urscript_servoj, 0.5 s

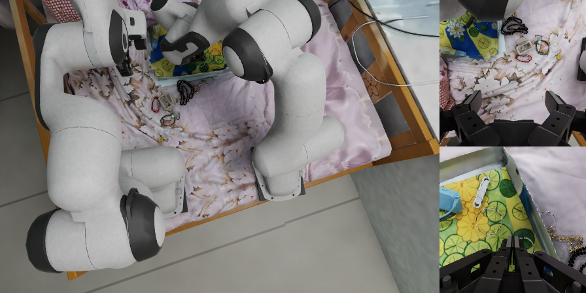R joints 15 27 16 -123 -25 129 118, 437 1 65, -14 -32 -94, -91 41 0, 2. L joints 0 -40 0 -153 1 113 46, 335 220 339, -1 2 -100, -100 3 1, 85. Camera -102 9 1214, 15 -2 -99, -14 -99 0
servoj([0.2592, 0.4795, 0.2763, -2.1417, -0.4291, 2.2566, 2.0641]) # right
rq_move(250) # right
servoj([-0.0084, -0.6896, -0.0049, -2.6662, 0.0179, 1.9693, 0.7951]) # left
rq_move(0) # left

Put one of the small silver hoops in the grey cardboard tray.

servoj([0.2642, 0.5379, 0.2639, -2.1067, -0.4943, 2.2936, 2.0108]) # right
rq_move(254) # right
